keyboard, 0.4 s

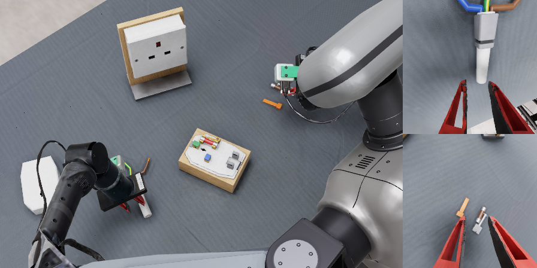R 212 1045 724, -51 81 29, 0 -34 94, 29. L -152 1088 421, 30 95 -3, 90 -28 34, 29. Camera 1132, 0 87 49, 100 0 0

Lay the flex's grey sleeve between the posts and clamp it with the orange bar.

R> d1 f35 s7 k9 e16 j13
